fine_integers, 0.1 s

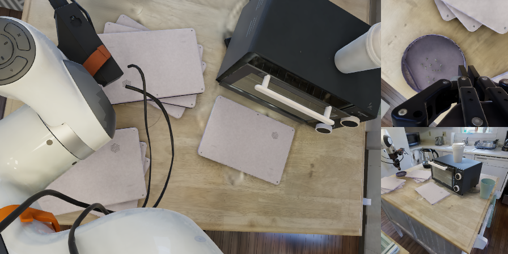R 588 297 86, 11 -4 -99, -81 -58 -6, 8. Camera 454 202 735, 7 -26 -96, -3 -97 26
58812,29653,8626,-27799,14260,-1788,757

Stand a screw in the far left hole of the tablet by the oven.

60512,31561,7527,-27892,14582,-700,832
